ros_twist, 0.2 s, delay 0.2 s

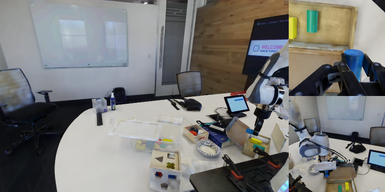R 337 -273 170, 0 -1 -100, -56 83 -1, 31. Camera -164 604 670, 90 -28 -35, -29 -96 2

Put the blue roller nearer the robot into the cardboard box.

twist: {linear: {x: -0.011, y: -0.017, z: -0.030}, angular: {x: 0.00, y: 0.00, z: -0.03}}
gripper: {position: 0.000}
